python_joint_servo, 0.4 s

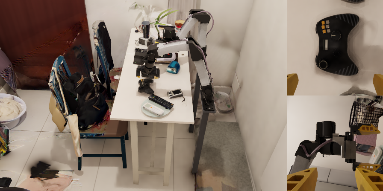R joints 17 93 36 65 -45 89, 355 4 246, 46 88 11, 15 4 -99, 45. L joints -1 111 96 -68 22 85, 399 163 139, 12 -37 -92, -99 -7 -10, 92. Camera 316 1607 1203, 6 -76 -65, -100 -7 -1
right.servo_j([0.294, 1.620, 0.634, 1.133, -0.789, 1.560])
right.gripper.move(0.045)
left.servo_j([-0.014, 1.942, 1.682, -1.181, 0.389, 1.483])
left.gripper.move(0.092)

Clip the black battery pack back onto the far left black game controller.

right.gripper.move(0.046)
left.servo_j([0.004, 1.902, 1.724, -1.209, 0.417, 1.517])
left.gripper.move(0.093)
